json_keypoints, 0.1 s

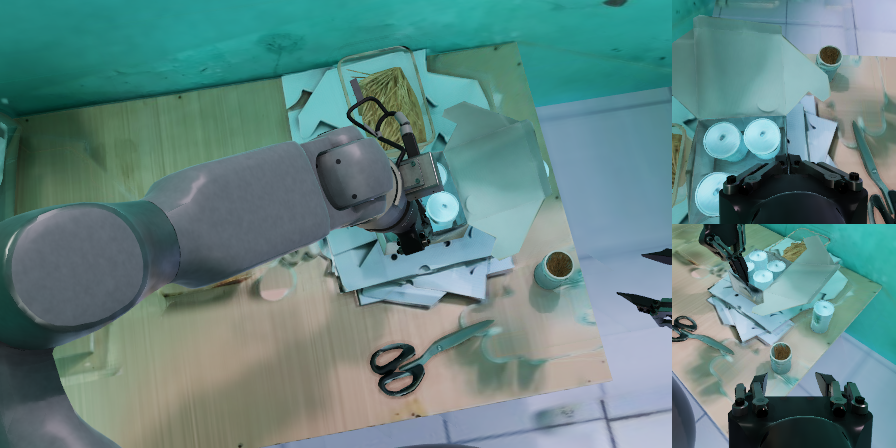R 368 -334 141, 45 46 -76, 71 -70 0, 59. L 475 -99 82, 3 -40 -91, -100 -9 0, 1. Camera 170 70 1128, 30 -4 -95, -14 -99 0
{"right": {"points": [313.3, -388.4, 233.0, 339.5, -305.7, 141.1, 396.0, -361.4, 141.3]}, "left": {"points": [470.8, -50.2, 191.8, 464.1, -99.6, 82.2, 485.5, -97.6, 82.1]}}

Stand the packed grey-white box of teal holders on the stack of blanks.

{"right": {"points": [313.2, -388.4, 232.9, 339.1, -305.5, 141.0, 396.0, -361.7, 141.2]}, "left": {"points": [471.7, -51.8, 187.2, 466.1, -101.4, 77.6, 486.0, -99.5, 77.6]}}
